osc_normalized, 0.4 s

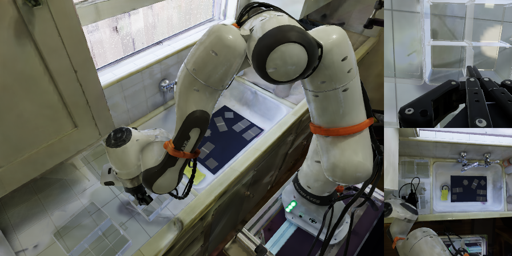R 372 428 65, -1 -1 -100, -99 -13 1, 1. Camera -49 565 868, 51 -46 -73, -67 -74 0

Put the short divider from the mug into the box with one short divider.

[0.001, 0.002, -0.048, 0.000, 0.000, 0.000, 1.00]
